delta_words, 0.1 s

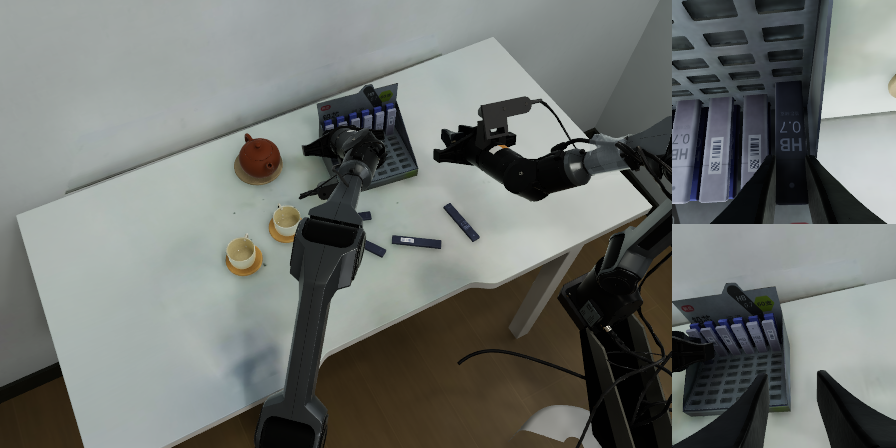R 227 933 804, -40 43 81, 92 14 37, 31. L 2 1031 871, -23 67 70, -96 -3 -29, 17. Camera 1123, 0 84 54, 100 0 0

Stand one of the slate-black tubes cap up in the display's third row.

R right 10 down 29 near 24 tipnear 1 ccw 2 tipright 2 open 1 L left 12 down 2 away 1 ccw 1 tipleft 1 close 12
